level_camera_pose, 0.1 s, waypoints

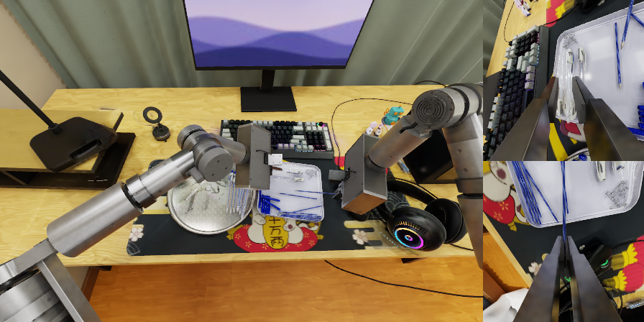R 251 500 252, -9 100 5, 31 -2 95, 1. L 107 506 347, 65 70 30, -5 43 -90, 15. Camera 567, 0 81 58, 100 0 0
R563625313491600505531498595001 L527626337565570530495543410015

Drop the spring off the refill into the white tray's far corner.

R559628310483598504520500598000 L524625336564571530495543410015
